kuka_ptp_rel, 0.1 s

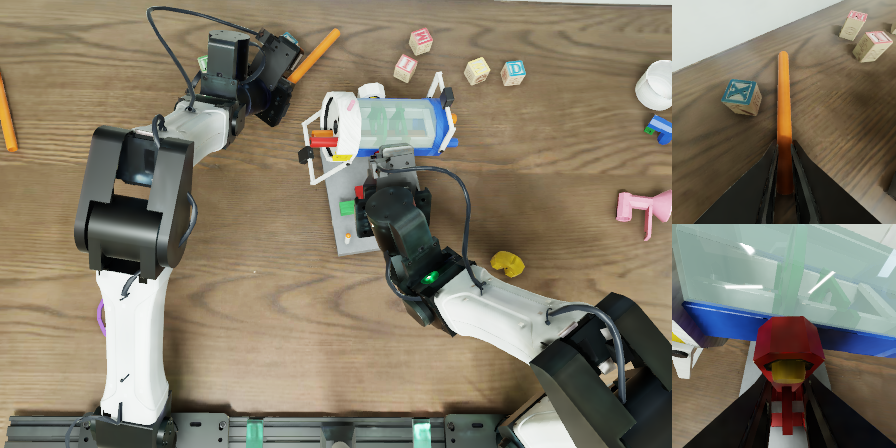R joints 37 93 34 26 25 15, 367 -59 100, 86 13 -49, 16 -99 2, 27. L joints -10 136 88 5 21 19, 569 90 17, 61 -47 -64, -61 -79 -1, 15. Camera 40 33 856, 32 -3 -95, 0 -100 4

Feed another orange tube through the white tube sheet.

R: GRIP(0.0)
L: PTP_REL {A1 -0.02, A2 -1.73, A3 0.49, A4 -2.07, A5 -0.07, A6 0.09}
L: GRIP(0.0)
